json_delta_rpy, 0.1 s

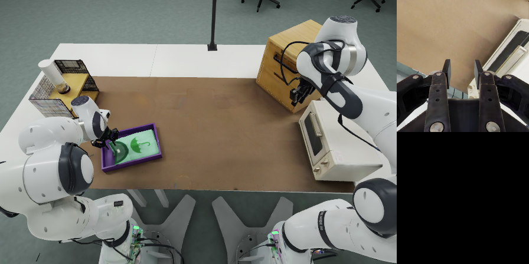R 453 -376 338, 0 0 -100, 51 -86 0, 33. L 394 499 52, 0 0 -100, 61 -79 0, 34. Camera -165 16 1008, 56 2 -83, 3 -100 -1

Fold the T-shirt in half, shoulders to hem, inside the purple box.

{"left": {"position": {"x": 0.0, "y": -0.1, "z": -1.6}}}
